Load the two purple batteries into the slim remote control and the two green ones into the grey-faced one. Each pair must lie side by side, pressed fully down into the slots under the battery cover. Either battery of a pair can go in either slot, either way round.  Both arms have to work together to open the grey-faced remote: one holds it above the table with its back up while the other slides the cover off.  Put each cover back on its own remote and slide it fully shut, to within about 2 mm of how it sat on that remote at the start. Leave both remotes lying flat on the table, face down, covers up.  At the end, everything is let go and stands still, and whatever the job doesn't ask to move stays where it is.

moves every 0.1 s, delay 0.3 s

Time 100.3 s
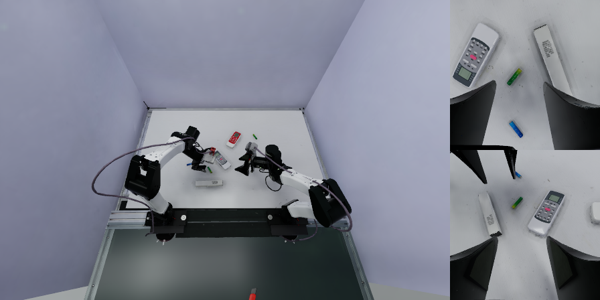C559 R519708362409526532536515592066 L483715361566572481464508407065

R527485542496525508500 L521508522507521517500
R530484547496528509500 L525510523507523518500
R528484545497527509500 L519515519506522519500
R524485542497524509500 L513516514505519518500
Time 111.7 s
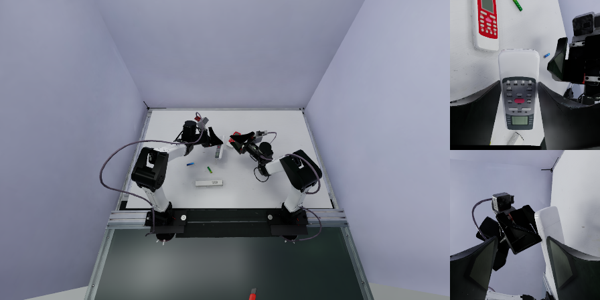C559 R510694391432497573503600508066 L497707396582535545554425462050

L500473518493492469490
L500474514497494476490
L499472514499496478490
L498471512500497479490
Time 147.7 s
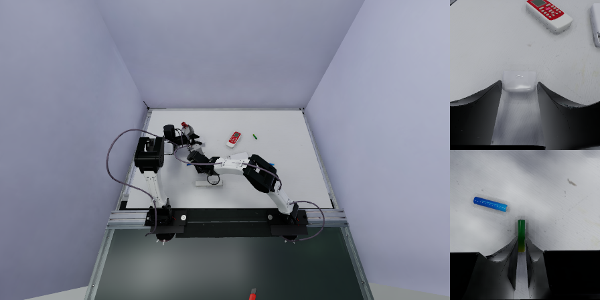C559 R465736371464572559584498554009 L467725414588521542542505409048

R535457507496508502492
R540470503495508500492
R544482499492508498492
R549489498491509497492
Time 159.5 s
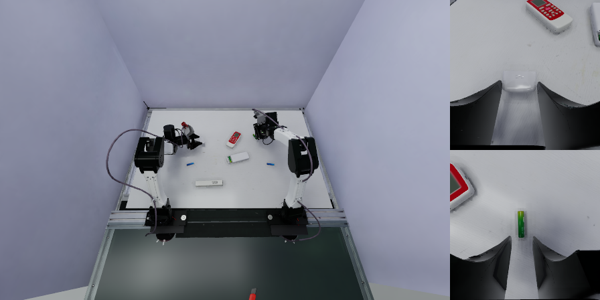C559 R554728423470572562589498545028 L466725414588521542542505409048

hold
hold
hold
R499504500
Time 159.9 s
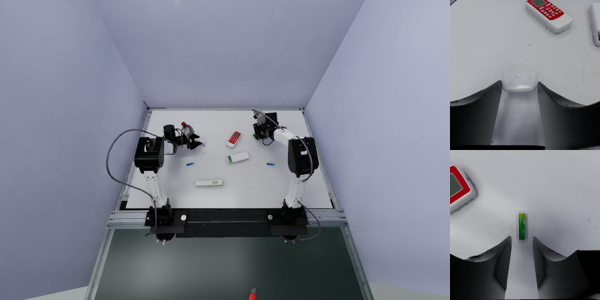C559 R554728423468571563589498546028 L466725414588521542542505409048

R499509502
R497512503499499500500
R495515504
R495514502
R496510504
R496507506501499500500
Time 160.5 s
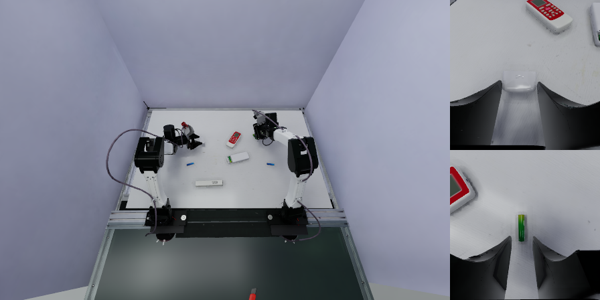C559 R553729424468571563589498546028 L466725414588521542542505409048

R495506506
R496507505
R496507504
R496506503
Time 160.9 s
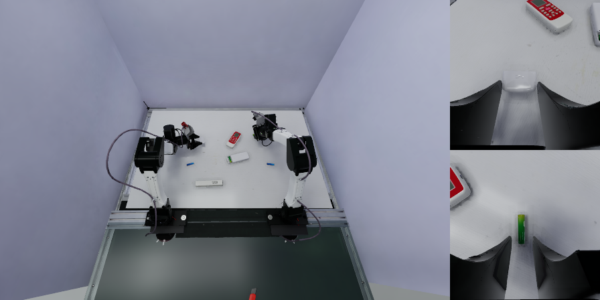C559 R553733424468571562588498547028 L466725414588521542542505409048

R496506502
R496506501
R496506500
R496507500
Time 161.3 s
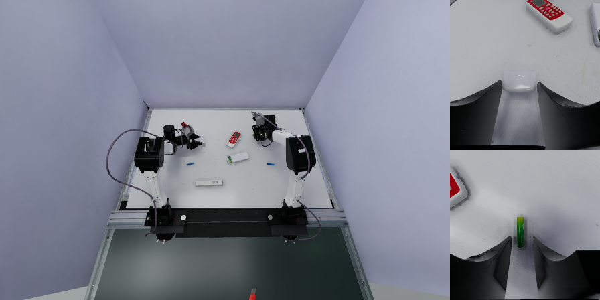C559 R553734425468571563588498547028 L466725414588521542542505409048

R497507499
R497507499
R497506499
R496505499
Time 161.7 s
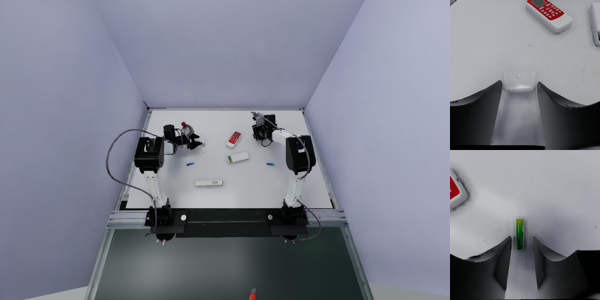C559 R553734426468570564588498547028 L466725414588521542542505409048

R497505499
R497503499
hold
hold
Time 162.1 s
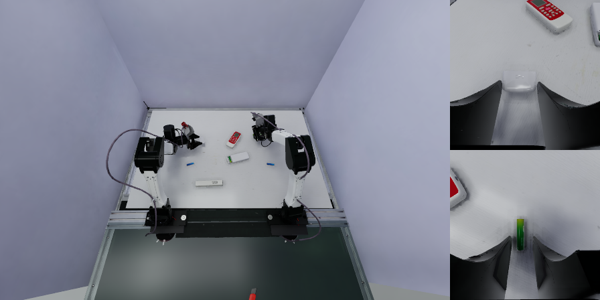C559 R553735425468571563588498547028 L466725414588521542542505409048

hold
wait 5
R501499501500500500473
R501499501500500500473
R501499501500500500483
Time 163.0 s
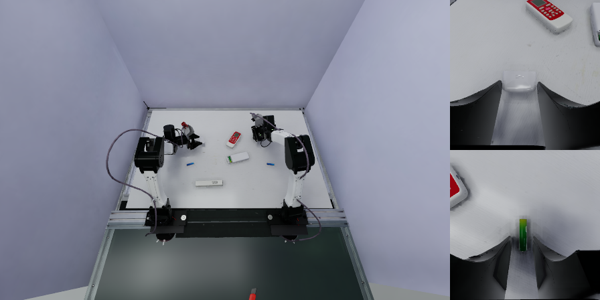C559 R552736425468571562588498547028 L466725414588521542542505409048

R501499501500500500492
R501499501500500500492
R500499501500500500492
R501493500
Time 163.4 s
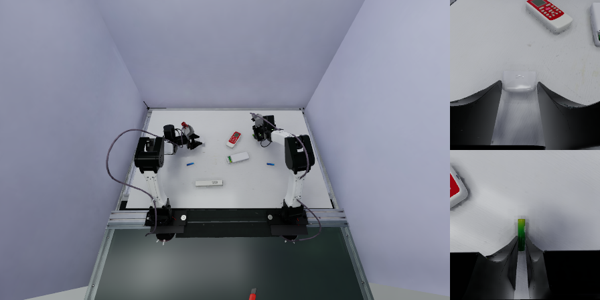C559 R552736425468571562588498547009 L466725414588521542542505409048

R501487500
R500477500
R500466500
R491458491499501500492
R483453482499502500492
R473456472498504499492
R468463467497505499492
R472475466495507498492
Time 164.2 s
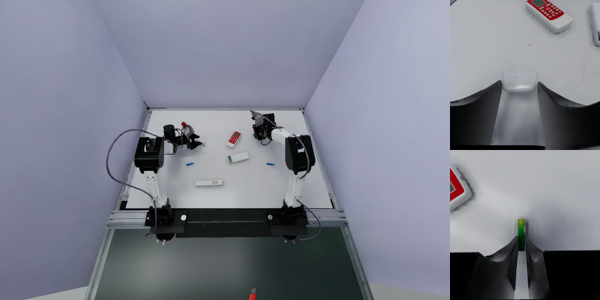C559 R552732424468573560588499548009 L466725414588521542542505409048

R477486463493509497492
R481493460491511497492
R481495458491511496492
R487494466493510497492
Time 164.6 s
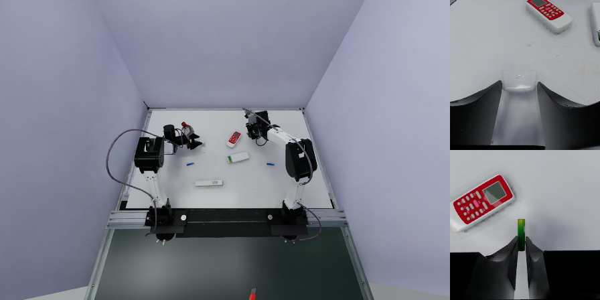C559 R539721417467573560587499549009 L466725414588521542542505409048

R487493467494510497492
R487494466494511497492
R482495461493511496492
R486495466494510497492
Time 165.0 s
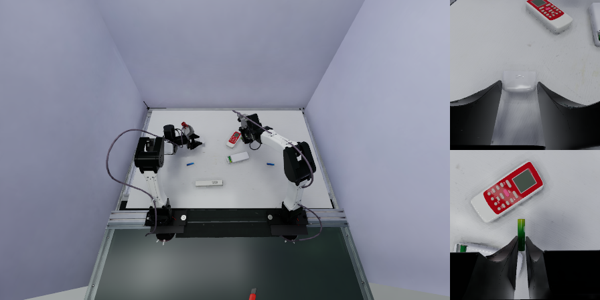C559 R530720407470577556589500546009 L466725414588521542542505409048

R486496466495510496492
R487495468495511496492
R484494466495512496492
R487492472497510497492
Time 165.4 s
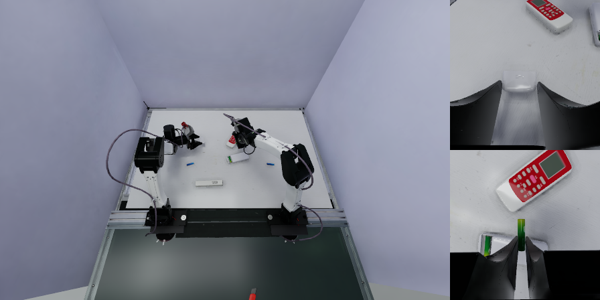C559 R521721397474581553590501543009 L466725414588521542542505409048

R486493475498510497492
R489494481498511497492
R490496483499511497492
R491498484499509497492
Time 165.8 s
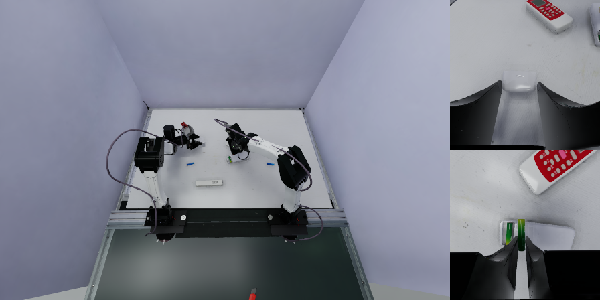C559 R514722387479585548592501539009 L466725414588521542542505409048

R496503487498508497492
R502508492498507496492
R505509497499507496492
R505509499500506496492
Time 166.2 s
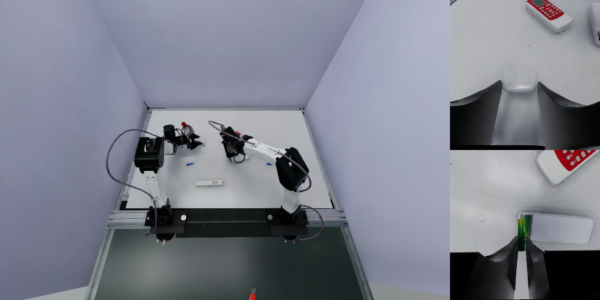C559 R508721381480585548594502535009 L466725414588521542542505409048

R504509498500505496492
R504510498501504497492
R504511498501504497492
R504512499501504497492
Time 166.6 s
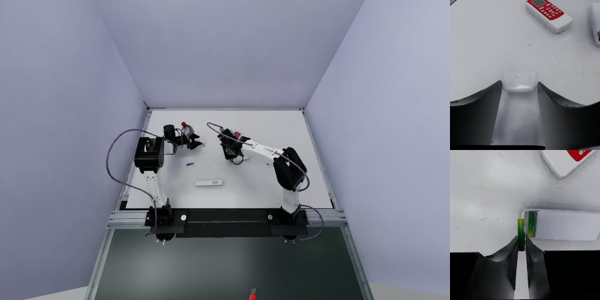C559 R507724380482587547595502532009 L466725414588521542542505409048

R505511499501504496492
R506510499501504496492
R507507499501504496492
R507505499501504497492
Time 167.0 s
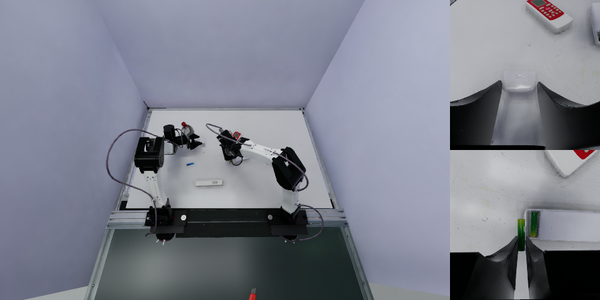C559 R506725379482587547595502532009 L466725414588521542542505409048

R508505499501504497492
R508505499501504497492
R507504499501503497492
R504502500501502498492
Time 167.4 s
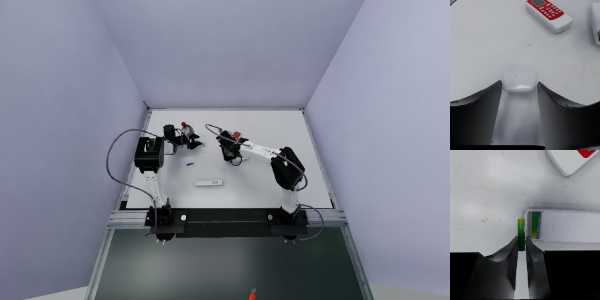C559 R506726379483587547595502532009 L466725414588521542542505409048

R502500500
hold
hold
hold
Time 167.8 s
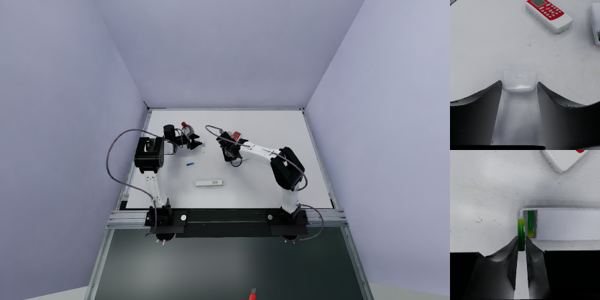C559 R507727379486587548596499529009 L466725414588521542542505409048

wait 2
R502503501
R503506503
R503506504
R501506505500500501492
R500507505
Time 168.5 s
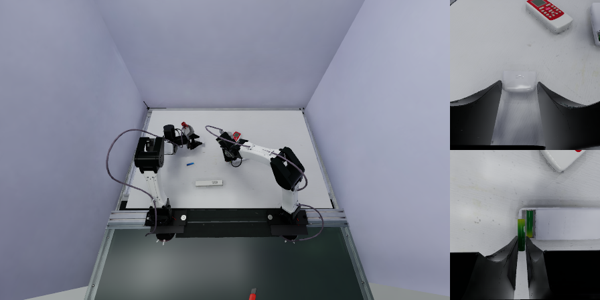C559 R508728379487587548596498529009 L466725414588521542542505409048

R501509505
R502510505
R502509505
R502507505
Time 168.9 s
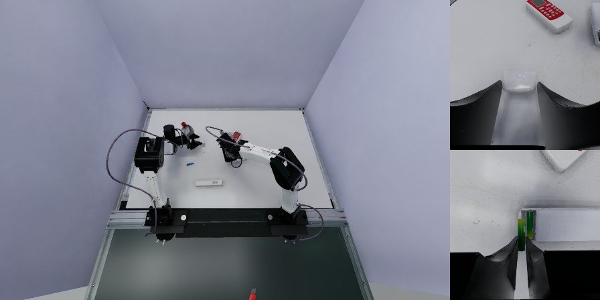C559 R508729379487586549596499529009 L466725414588521542542505409048

R501506504
R501505504
R501504503
R502504503
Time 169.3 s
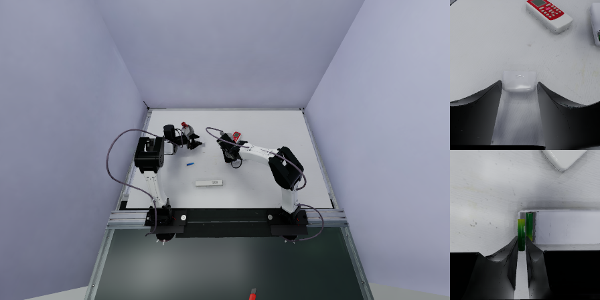C559 R508731379487586549596499528009 L466725414588521542542505409048

R502504503
R502504502
R502503502
hold
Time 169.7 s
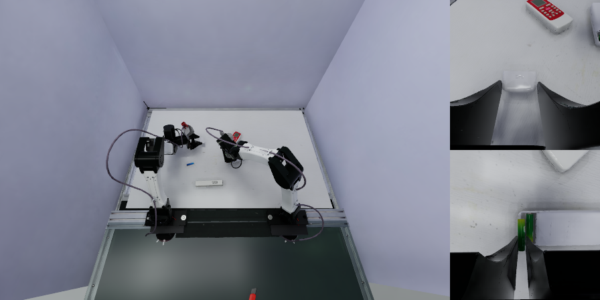C559 R508731380487586549596499528009 L466725414588521542542505409048

hold
hold
hold
hold
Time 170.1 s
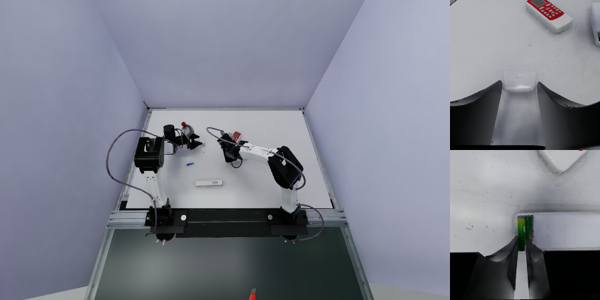C559 R509732380487587548596499528009 L466725414588521542542505409048

R499502501
R499504502
R498504503
R498502505
R498501504
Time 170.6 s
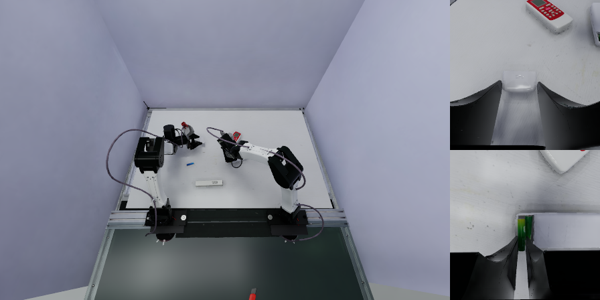C559 R508732380486587548596499529009 L466725414588521542542505409048

R498501504
R498501504
R498501504
R498501504500501500514
R499501503500501500505
R499501502
R502501500499501499495
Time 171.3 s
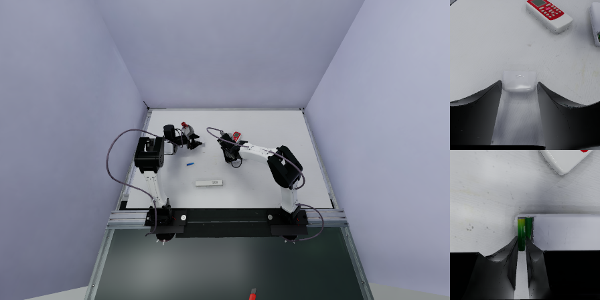C559 R508733381486587548596499529009 L466725414588521542542505409048

R501501498
R501501498
R502501498
R502495497 L509498491499501500500
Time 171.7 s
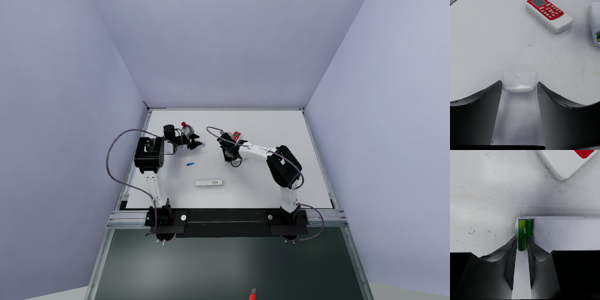C559 R508733382486586548596500529014 L466725414588521542542505409048

R502490497 L519496482499502501500
R502485497 L527492473499503502500
R502481498 L535487468499504502500
R500480500 L528487476500503501500
R499478501 L525490475498502501500
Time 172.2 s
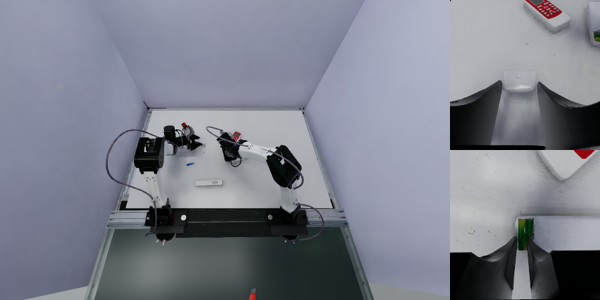C559 R508733382486587548596499529013 L468726411588522542542504409048

R498476501 L524494474496501502500
R498474501502500502500 L527494470495502502500
R498471502503498504500 L532491467496503502500
R498469502504496505500 L531491467496502502500
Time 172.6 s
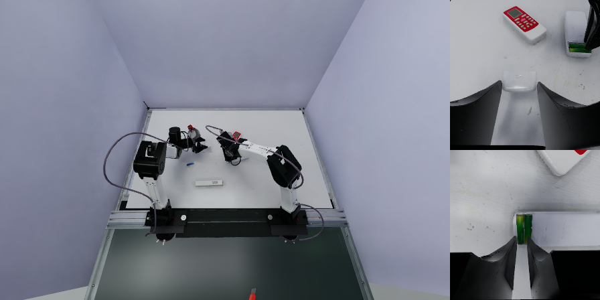C559 R509731381488588546596498529013 L477721403590522538537506407048

R499467502505494506500 L531494465495501502500
R499467502505494506500 L521498475495500502500
R499468502506490508500 L521503475495500502500
R500474501507485509500 L522507474494500503500
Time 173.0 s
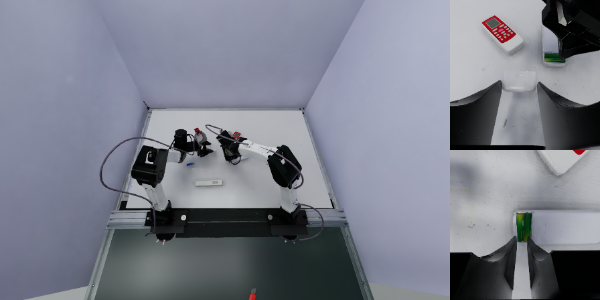C559 R509730381488589545595498530013 L487717393591524533532506406048

R500479500507484509500 L523510472494500503500
R498479502509481512540 L519517479496500502500
R494477505511478514540 L510525490497499501500
R492476505510481513540 L503523497498498500500
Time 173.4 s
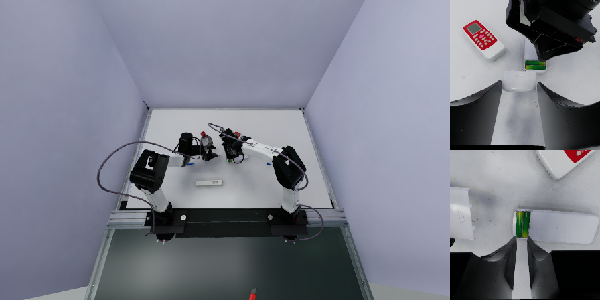C559 R510726381482588545593501537013 L495716385592527529529504405048

R491474507511479514533 L503519500
R490474507512477515528 L503511499
R492476504513474516514 L504505500
R493476504513472517500 L503506499
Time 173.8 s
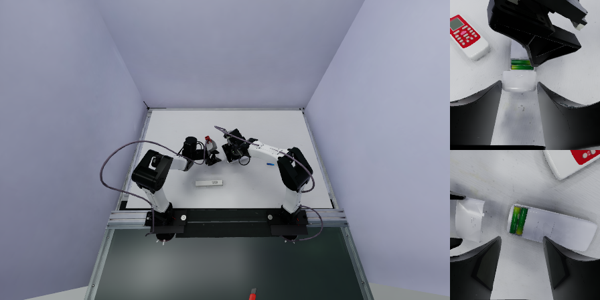C559 R512727381469585542586506550063 L498721381591529528529502404048

R491474505514471518500 L503507498
R490474505515469518500 L502508497
R490474503515469518500 L501506498
R490475501515468518500 L500503499
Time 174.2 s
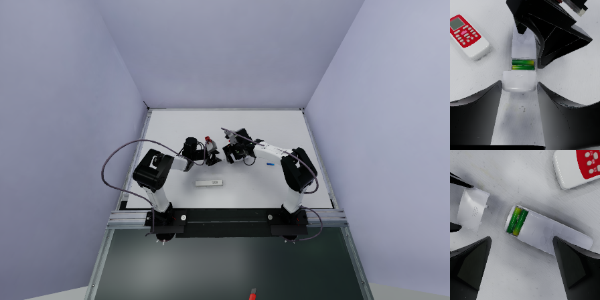C559 R514727382453580538574512566084 L498721382592528529529502404048

R490475500515468519500
R491478498515468518500
R492483496513468518500
R492488494512468517500
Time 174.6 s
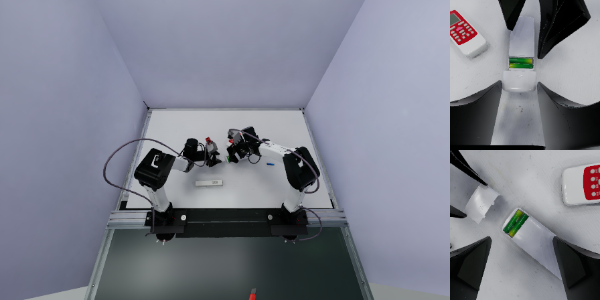C559 R515726384436571529555516582084 L498723381591529529530501404048

R493490493511468516500
R493486495512468517500
R493481496513468518500
R494481495512468518500
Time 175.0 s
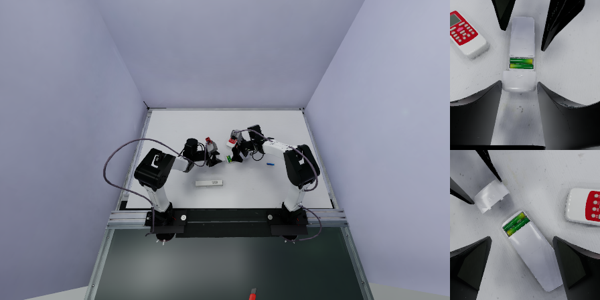C559 R516726385422560516532516594084 L498723381591529529530501404048

R496484491510468517500
R497486488509469517500
R497489486506474515500
R498490483504479514500
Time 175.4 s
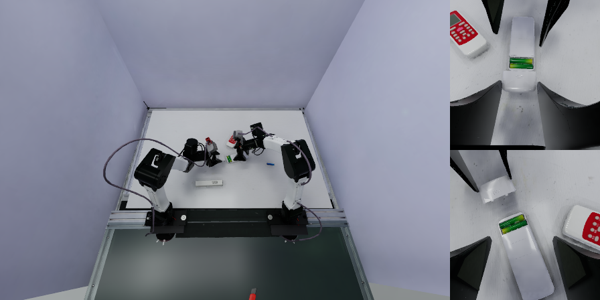C559 R516727388413550500505509599084 L498723381591529529530501404048

R497491483502484512500
R497490485502486512500
R497486489501490510500
R497484491501494509500
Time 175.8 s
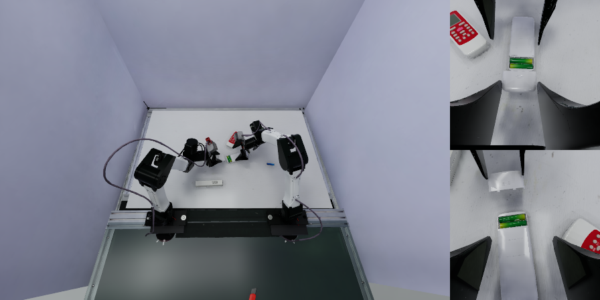C559 R516729388412544483482503598084 L498723381591529529530501404048

R497481492500497508500
R495480493499498508500
R495480493499499507500
R495481494499499507500
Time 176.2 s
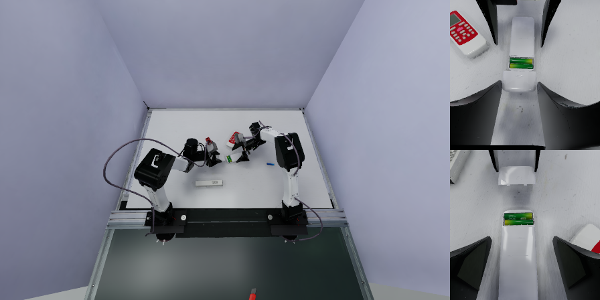C559 R517731387412541476473500596084 L498723381591529529530501404048

R496482495499499506500
R497484496500499505500
R498487498501500503500
R499490501
